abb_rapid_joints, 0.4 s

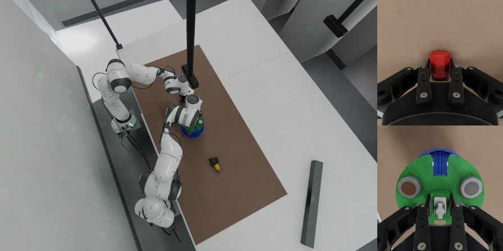R joints 42 19 1 -82 -2 102 -41, 482 46 248, 0 -1 -100, 100 -7 0, 33. L joints 11 11 -24 -129 6 139 -9, 529 326 19, -2 -1 -100, -8 -100 1, 35. Camera 273 -331 1453, 13 28 -95, 91 -42 0
T_ROB_R: MoveAbsJ [42.0,18.8,1.4,-82.1,-1.8,101.6,-41.4], vmax, fine, tool0;
T_ROB_R: g_MoveTo 33.2;
T_ROB_L: MoveAbsJ [11.1,10.5,-24.3,-128.7,6.3,139.1,-9.3], vmax, fine, tool0;
T_ROB_L: g_MoveTo 34.8;

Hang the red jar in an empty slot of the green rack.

T_ROB_R: g_MoveTo 0.0;
T_ROB_L: MoveAbsJ [11.3,8.5,-24.6,-128.3,4.8,136.9,-8.3], vmax, fine, tool0;
T_ROB_L: g_MoveTo 0.5;
